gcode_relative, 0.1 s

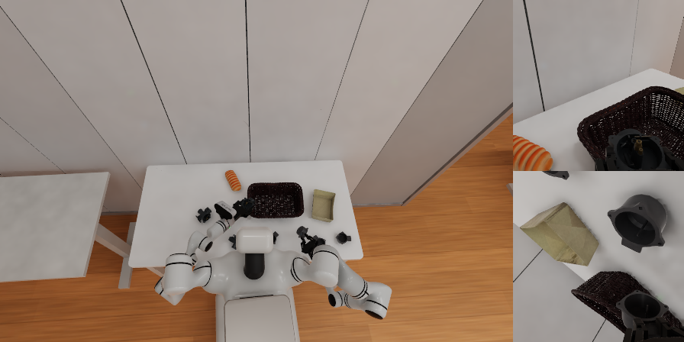R 217 -265 101, 90 25 -36, -42 70 -57, 20. L 374 16 169, 68 -56 -47, -64 -77 0, 54. Camera -190 -2 1444, 51 -3 -86, -5 -100 0

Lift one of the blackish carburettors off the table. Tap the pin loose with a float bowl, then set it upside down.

T1 G91 G1 X-0.4 Y-0.2 Z-1.3 A9.9 B3.4 C-3.9 S0.0
T2 G91 G1 X0.0 Y0.0 Z0.0 A0.0 B0.0 C0.0 S13.0
